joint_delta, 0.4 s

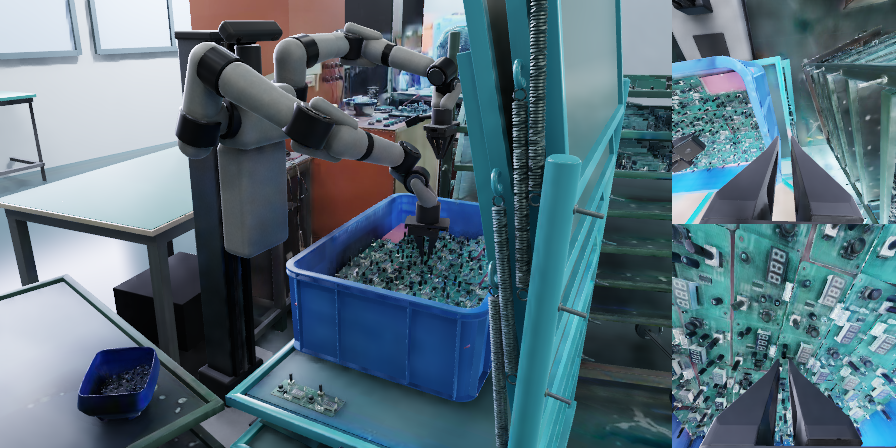R joints -68 -9 -86 -75 7 55 -57, 393 152 137, 1 -2 -100, 93 36 1, 10. L joints -79 89 -74 -98 -107 -74 19, 278 460 313, 1 4 -100, 6 100 4, 14. Camera 916 -975 666, -54 77 -34, 82 57 0

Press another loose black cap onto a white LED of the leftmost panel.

R512493498511497502507500 L500500500500500500500499
